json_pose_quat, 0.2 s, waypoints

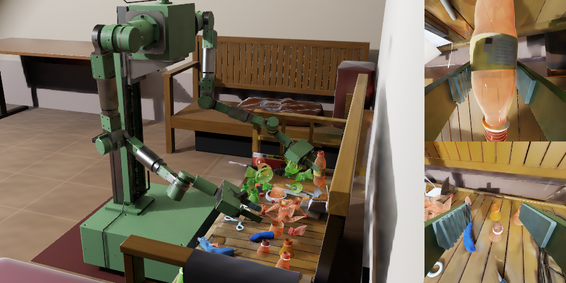R 571 -338 160, 85 24 -48, 26 -96 -1, 68. L 716 255 117, 86 -23 -45, 28 96 4, 50. Base. Camera 871 -1655 916, -31 89 -34, 94 33 0
{"right": {"position": [0.571, -0.338, 0.160], "rotation": [0.071, -0.851, -0.113, -0.507], "gripper": 0.068}, "left": {"position": [0.716, 0.255, 0.117], "rotation": [0.519, 0.133, 0.842, -0.058], "gripper": 0.050}, "base": [0.000, 0.000, 0.000]}

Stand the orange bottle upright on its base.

{"right": {"position": [0.572, -0.338, 0.161], "rotation": [0.069, -0.851, -0.114, -0.508]}, "left": {"position": [0.714, 0.255, 0.110], "gripper": 0.045}}
